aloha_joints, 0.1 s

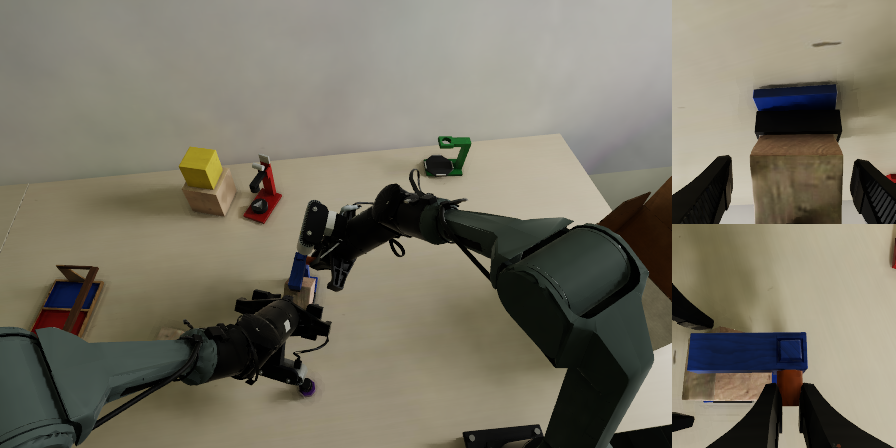R joints 25 115 -68 48 36 -88, 354 -33 104, 15 55 -82, 97 -25 1, 14. L joints -55 110 -48 88 19 63, 286 14 63, 57 -22 -79, 36 93 0, 67. Camera 4 -34 723, 57 -5 -82, -9 -100 0
[-0.964, 1.927, -0.843, 1.529, 0.339, 1.102, 0.67, 0.428, 2.014, -1.190, 0.845, 0.631, -1.535, 0.14]

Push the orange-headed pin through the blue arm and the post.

[-1.060, 1.825, -0.736, 1.450, 0.396, 1.089, 0.68, 0.428, 2.014, -1.190, 0.845, 0.631, -1.535, 0.34]
